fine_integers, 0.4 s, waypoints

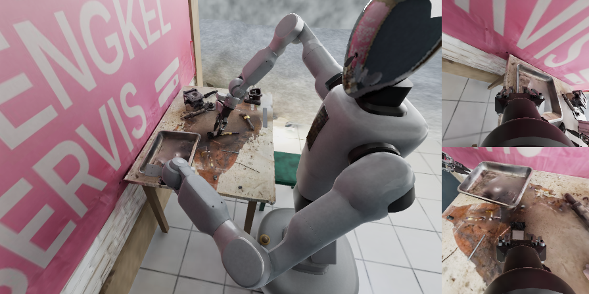R 508 -377 17, 36 25 -90, 43 -90 -8, 63. L 687 4 53, 53 -46 -71, 5 -82 57, 32. Camera 304 545 803, 13 -71 -69, -98 -19 0
50810,-37678,1664,-28362,-6188,-6162,6315,68681,423,5266,24628,2836,6861,3228

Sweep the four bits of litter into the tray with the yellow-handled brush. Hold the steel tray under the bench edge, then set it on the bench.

49815,-37811,1206,-25792,-5449,-12873,6426,68738,-1410,2740,24647,2785,6867,3168
